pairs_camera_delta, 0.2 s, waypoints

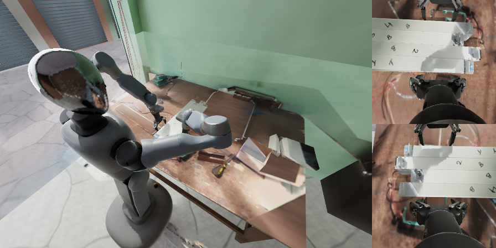R -30 124 1077, -19 59 78, 54 -60 58, 103. L -211 42 1158, 19 76 63, -51 62 -60, 103. Camera 874, 0 -70 -72

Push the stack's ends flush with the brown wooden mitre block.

R: position x=+5 y=+2 z=-2 rotation rx=-0.3 ry=+0.6 rz=-0.4 | L: position x=-4 y=+0 z=+0 rotation rx=-0.2 ry=-0.2 rz=+0.1
